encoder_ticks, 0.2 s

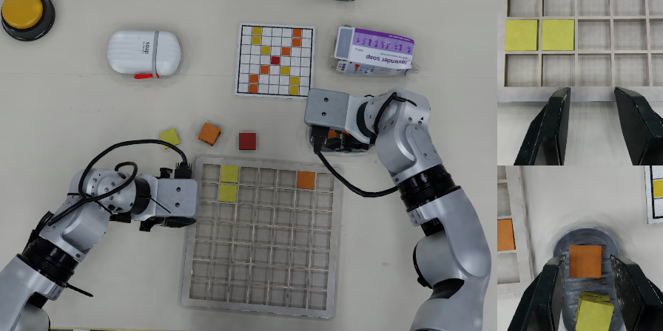R joints -59 -35 40 31 -4 30 71, 346 -103 27, 7 43 -90, 99 -17 -1, 34. L joints -34 58 -40 -4 -12 15 -64, 235 104 18, -6 -60 -80, -100 9 0, 34. Camera 141 3 864, 18 2 -98, -1 -100 -2
1377,1654,2500,2404,2007,2392,2856,34,1656,2711,1588,1997,1906,2221,1316,34

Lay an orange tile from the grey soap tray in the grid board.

1380,1655,2500,2407,2007,2392,2857,34,1655,2708,1581,1996,1914,2231,1320,34
